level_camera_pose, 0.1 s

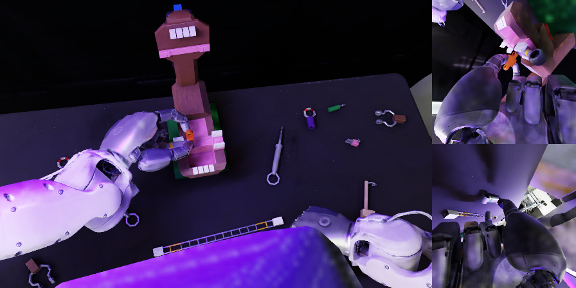R 131 758 97, -46 84 -29, 53 0 -85, 32, tips -49 -71 195, -47 -115 200, -27 -77 97, -7 -80 92, 12 -87 82. L -54 617 303, 75 62 22, -25 -3 97, 18, tips -45 78 187, -44 111 193, -27 81 96, -7 82 90, 12 88 79. Camera 798, 0 91 42, 100 0 0
R533689274454584471553500415032t500500500i500500500m500500500r500500500l500500500 L486654326575562522475497597018t500500500i500500500m500500500r500500500l500500500

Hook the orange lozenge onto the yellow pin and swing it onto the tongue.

R533689274454584471553500415034t500499500i500501500 L486655326575562521475497597002
